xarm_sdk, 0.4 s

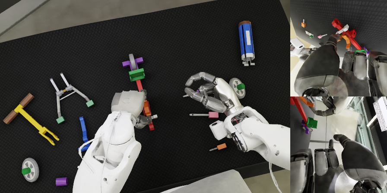R 439 -114 164, 40 92 1, -83 36 42, 9, tips -38 -88 192, -37 -103 192, -20 -77 100, 0 -78 94, 18 -84 82. L 418 19 83, -1 -26 -97, 100 2 -1, 47, tips -48 70 196, -47 128 197, -22 77 101, -3 78 96, 16 84 85. Camera 239 62 940, 25 -6 -97, -24 -97 0
right.set_servo_cartesian([439.2, -113.8, 163.8, 88.0, 65.1, 154.6])
right.set_gripper_position(83)
right.move_thumb(-38.4, -87.8, 191.7)
right.move_index(-36.8, -102.8, 191.7)
right.move_middle(-20.2, -77.0, 100.2)
right.move_ring(-0.5, -78.4, 94.3)
right.move_little(17.6, -84.3, 81.9)
left.set_servo_cartesian([418.5, 19.2, 83.3, -179.1, 14.9, 91.2])
left.set_gripper_position(418)
left.move_thumb(-47.6, 69.5, 196.1)
left.move_index(-47.1, 128.0, 197.0)
left.move_middle(-22.1, 76.9, 101.4)
left.move_ring(-3.5, 78.4, 96.1)
left.move_little(16.0, 83.7, 84.9)

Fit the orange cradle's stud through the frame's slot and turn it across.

right.set_servo_cartesian([439.1, -113.7, 163.7, 88.1, 65.1, 154.7])
right.set_gripper_position(91)
right.move_index(-36.8, -102.7, 191.6)
left.set_servo_cartesian([418.0, 19.4, 77.5, -179.3, 14.8, 91.2])
left.set_gripper_position(0)
left.move_ring(-3.5, 78.4, 96.0)
